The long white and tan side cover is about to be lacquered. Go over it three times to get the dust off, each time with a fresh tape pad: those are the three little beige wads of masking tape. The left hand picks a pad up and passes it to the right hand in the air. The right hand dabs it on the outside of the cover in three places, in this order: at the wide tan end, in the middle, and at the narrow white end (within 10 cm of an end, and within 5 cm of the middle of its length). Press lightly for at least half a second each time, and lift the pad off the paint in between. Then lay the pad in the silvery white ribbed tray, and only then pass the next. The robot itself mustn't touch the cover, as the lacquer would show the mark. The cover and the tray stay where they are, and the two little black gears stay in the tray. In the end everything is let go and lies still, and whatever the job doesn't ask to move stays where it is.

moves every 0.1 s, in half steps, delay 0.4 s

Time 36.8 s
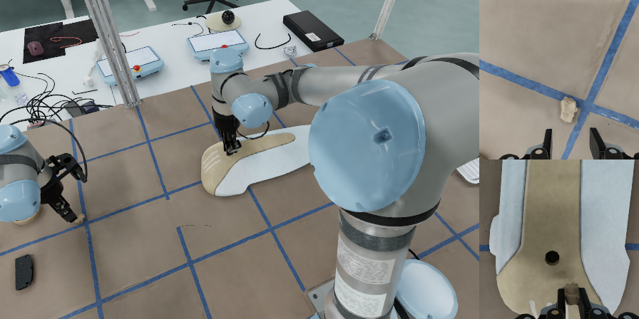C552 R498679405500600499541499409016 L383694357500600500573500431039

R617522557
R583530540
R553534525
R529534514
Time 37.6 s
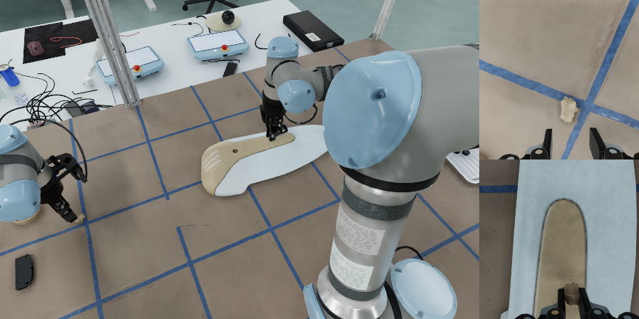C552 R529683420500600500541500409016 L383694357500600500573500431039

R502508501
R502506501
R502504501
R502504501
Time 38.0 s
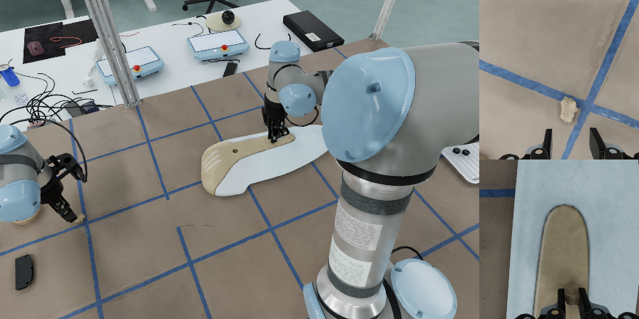C552 R530686421500600500541500409016 L383694357500600500573500431039

R502504501
R503504499
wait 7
R503492499
R501480498
R509468504
R518456510
R545460528
R572470540
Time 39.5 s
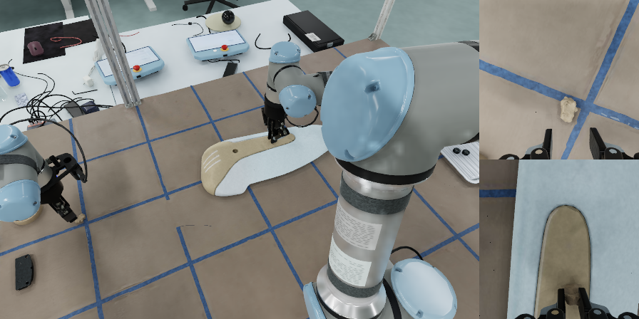C552 R530686421500600500541500409016 L383694357500600500573500431039

R613482562
R647490578
R670502590
R683514596
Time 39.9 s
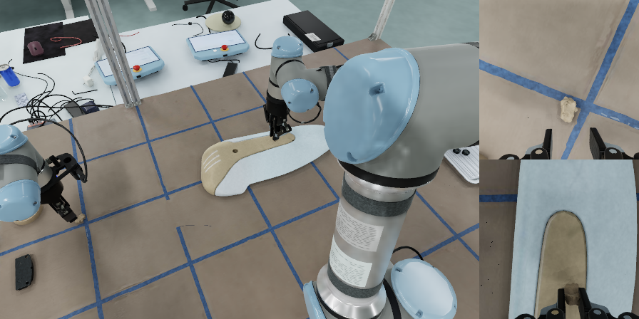C552 R533682422500600499541499409016 L383694357500600500573500431039

R668528590
R653542581
R614548560
R583552544
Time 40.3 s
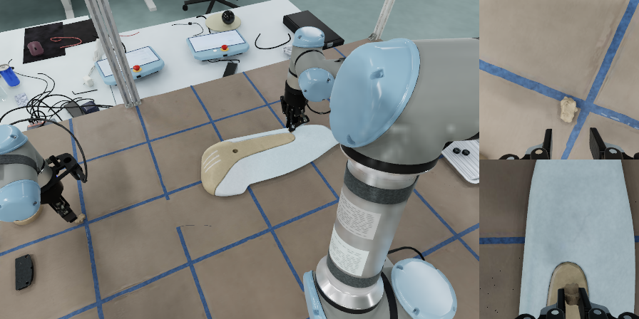C552 R550681431500600500541500409016 L383694357500600500573500431039

R552548527
R530542517
R516532509
R508526506
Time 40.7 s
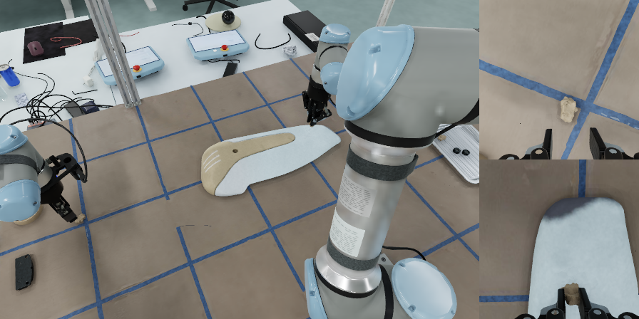C552 R567686440500600499541499409016 L383694357500600500573500431039

R504518502
R504514502
R502508501
R502506501
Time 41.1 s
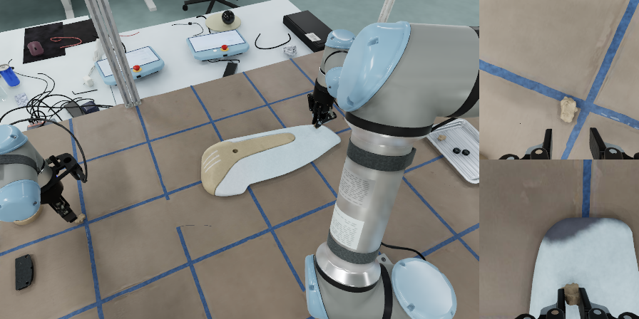C552 R570691442500600500541500409016 L383694357500600500573500431039

R502504501
R500504500
hold
hold
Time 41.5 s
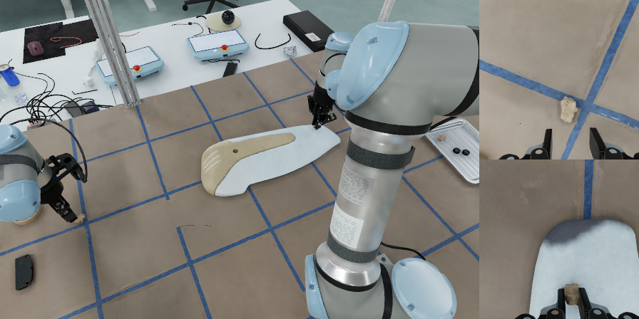C552 R571692442500600500541500409016 L383694357500600500573500431039

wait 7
R501492498 L500512500
R501482498 L499524502
R507466499 L499546502
R513450499 L500568500
R545452502503500497490 L500564500
R571462502505500493490 L500556500
R617474500507500488490 L500540500
R655484499508500482490 L500526500
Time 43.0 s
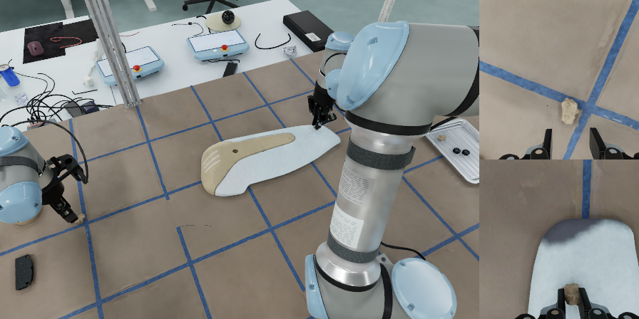C552 R571691442500600499541499409016 L383697357500600500573500431039

R691490497511500474490 L501516498498500499461
R715494496513500471490 L501510498498500499461
R731494495515500465490 L501506498498500499461
R740494494518500464490 L500504500
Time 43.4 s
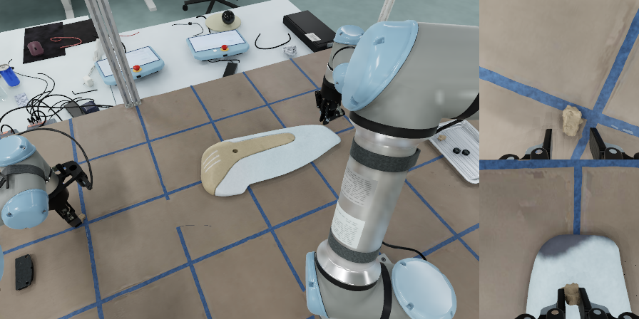C552 R580687442503600501541500409016 L382703357500600500573500431039

R744494494518500462490 L500502500500500500477
R747494493518500462490 L500500500500500500484
R747498493517500461490 L500500500500500500485
R748502491517500461490 L500500500500500500485
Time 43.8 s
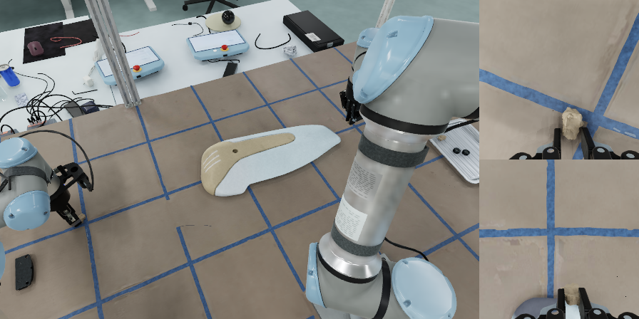C552 R606686442515599506541500409016 L383705357500600500573500431016

R747508493517500461490
R748514491517500461490
R746524490517500461490
R746534490517500461490
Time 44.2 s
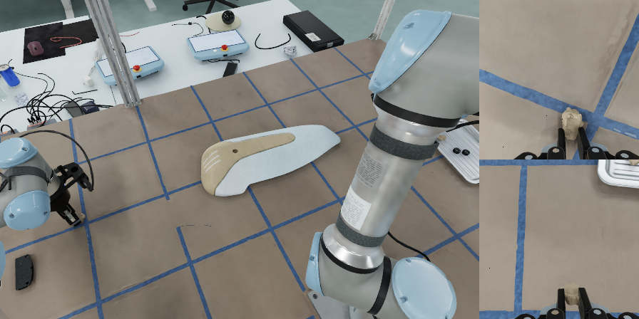C552 R635686441530594514541500409016 L383705357500600500573500431016

R737540491516502463490
R728544491516502463490
R695546492513502469490
R666548493512500472490
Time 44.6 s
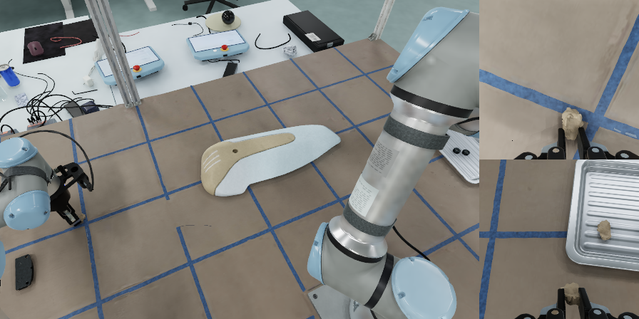C552 R664688441545587520541500409016 L383705357500600500573500431016

R620546495509500480490
R582542496506500487490
R549534497503500493490
R529528499
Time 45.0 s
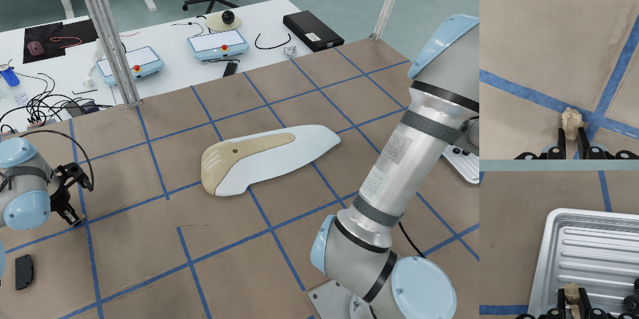C552 R690694440557578525541500409016 L383705357500600500573500431016

R515520500
R508516501
R504510500501500498517
R504504500501500498517
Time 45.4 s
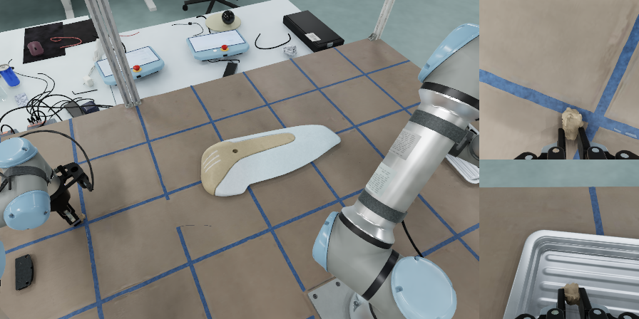C552 R699699440561575527541500409016 L382705357500600500573500431016

R503502499501500498517
R503500499500500500517
R503500499500500500509
hold
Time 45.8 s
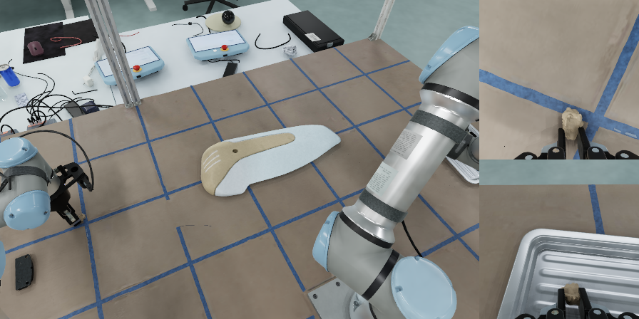C552 R700701440561575527541500409016 L382705357500600500573500431016

hold
R500496500 L500488500
R500492500 L500476500
R497480501 L502442501
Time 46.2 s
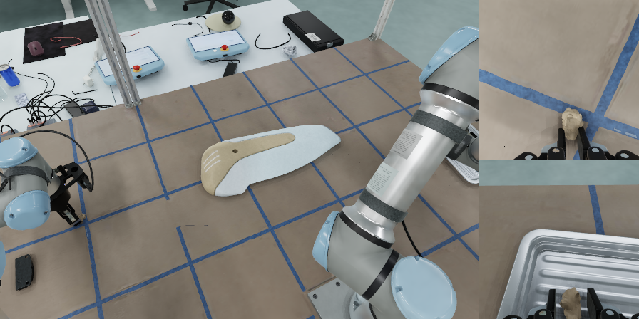C552 R700701440561574527541500409033 L382705357500600500573500431016

R494466499 L502408501
R471448496498500504500 L518364510503502499490
R449436491497500507500 L535330515503504497490
R405426483494500515500 L572322531508510486490
R370420474491500520500 L604322542513514475490
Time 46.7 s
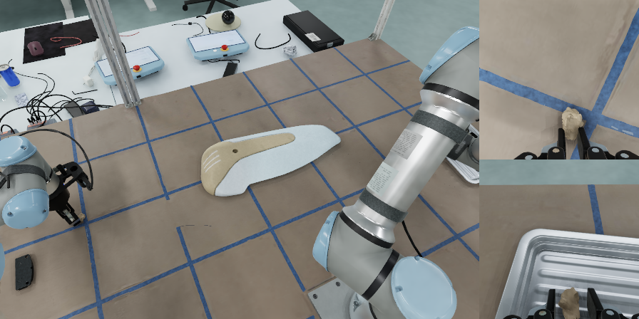C552 R700700439561575527541500409033 L383701357501600499573499431016

R329416463489500526505 L646354561524522460490
R300416458487500531505 L678384572532530446490
R279416453485500535505 L702420582541536435490
R267416450484500537505 L717448589549540427490
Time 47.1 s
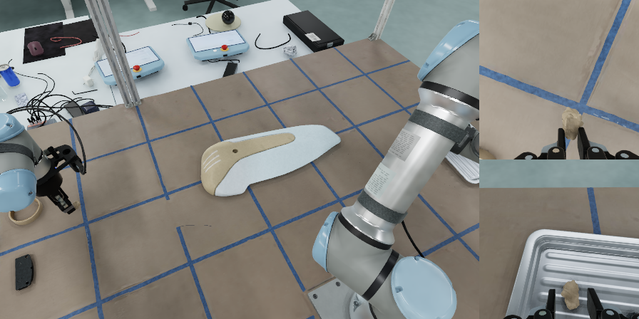C552 R693693438558577526541500409033 L388683359504600501571498430016

R261414448484500537500 L715466588552540429490
R259414447484500537500 L709478586554540430490
R258414444484500537500 L682486574549534441490
R258414444482500536500 L654488562544528449490
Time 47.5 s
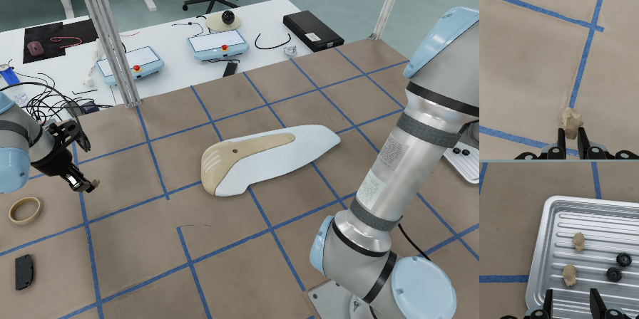C552 R669683433547586521541500409039 L409670368527595512561493421016

R258416444482500536500 L610492543533518464490
R258418444482500536500 L575494528522512475490
R260426445484500537500 L546496515513508484490
R260434445484500537500 L525496508508504492490
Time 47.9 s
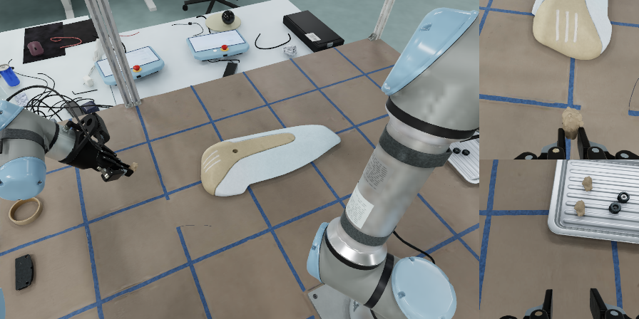C552 R641673427533593515541500409039 L433668379555580524546496411016

R260450445484500537500 L514498504504502495490
R259462447484500537500 L506498501
R259476447483500539500 L504498500
R259484447483500539500
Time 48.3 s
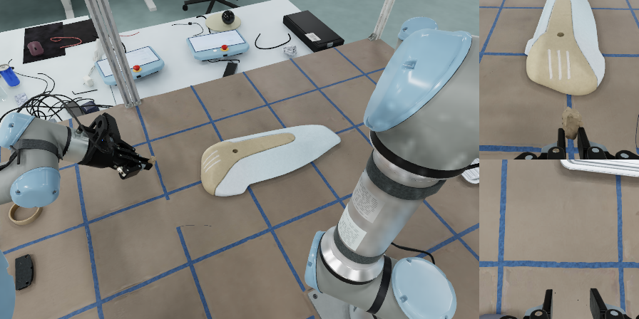C552 R612664421518598508541500409039 L442668382564572528541499409016

R258490446483500539500
R260492445482500536500
R258492444482500536500
R260492445482500536500
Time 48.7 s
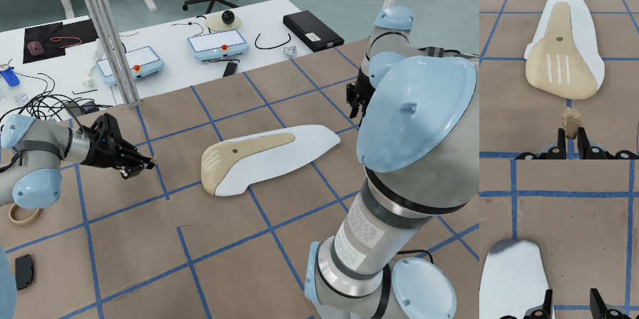C552 R583661415502600501541500409039 L442668382565571529541499409016

R260494445484500537500
R260496445483500539500
R260496445483500539500
R259496447482500538500
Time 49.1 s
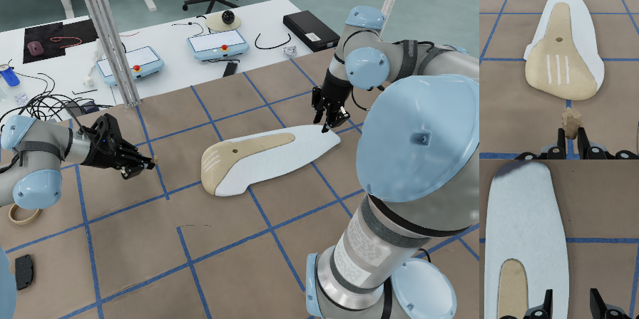C552 R555660408487599494541500409039 L443668382565571529541499409016

R258496446482500538500
R258496446482500536500
R259496447484500537500
R260496445484500537500
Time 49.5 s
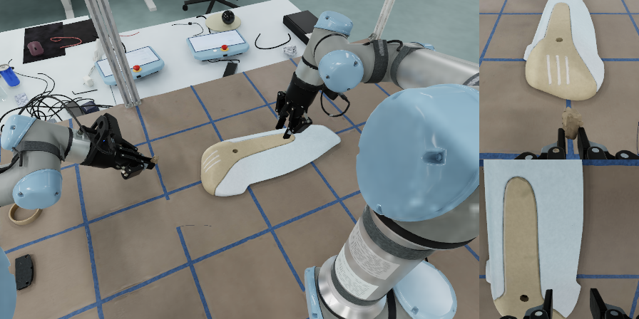C552 R526660402471595488541500409039 L443667382565571529541500409016

R260496445483500539500
R260496445483500539500
R270496447482500536500
R278496448483498534500
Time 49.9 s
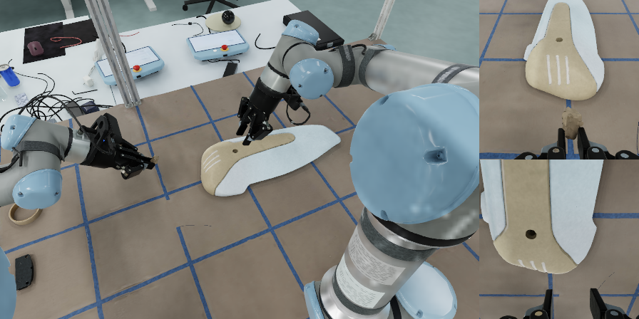C552 R497660396457588481541500409039 L443667382565571529541500409016

R310496455486498529500
R340496462489498526500
R386496473492500518500
R424496480494500513500
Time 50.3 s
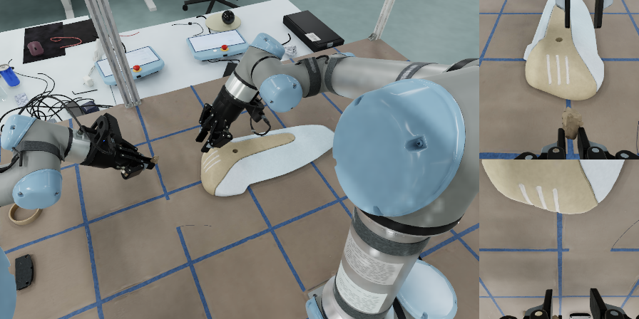C552 R469660390444579475540500408039 L443667382565571529541499409016

R453496488497500507500
R475496493
R486498496
R493498497
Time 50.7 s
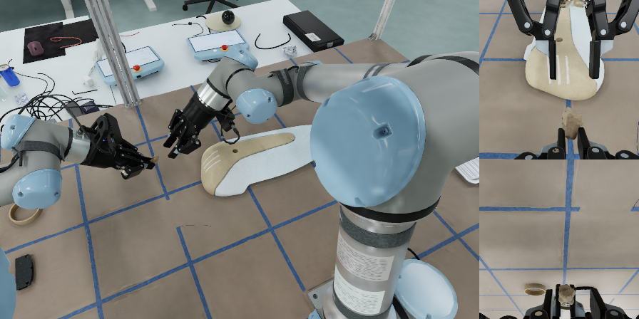C552 R451659386437572472541500409039 L442667382565571529541500409016

R494498498
R496498498
hold
hold
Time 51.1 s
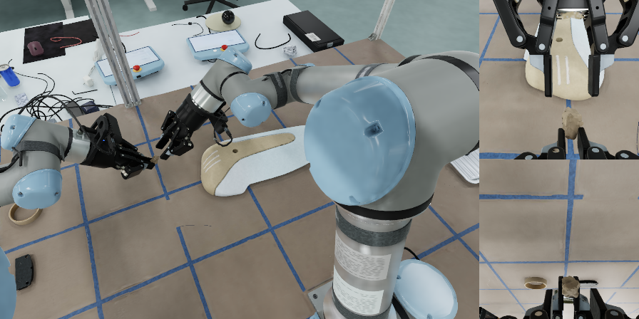C552 R449659385436571471541500409039 L442667382565571529541500409016

hold
hold
hold
R496504498
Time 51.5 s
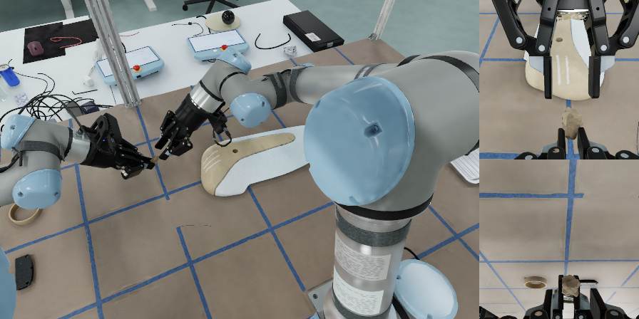C552 R448659385435571471541500409039 L443667382565571529541500409016

R493508497
R483516493
R476524490
R475526487
R477528488
R482522490
R488518493
R493512495
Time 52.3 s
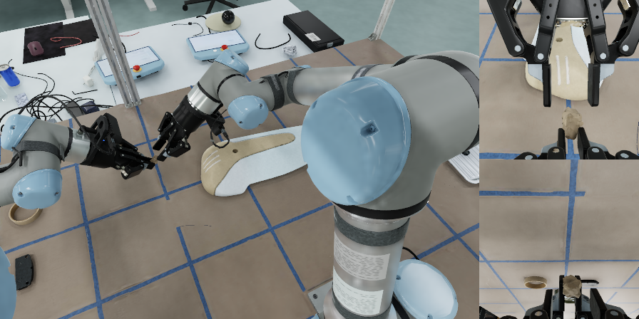C552 R446661384435571471541500409039 L443667382565571529541500409016

R497508497
R499506497500500500461
R501504498500500500461
R501504498500500500461
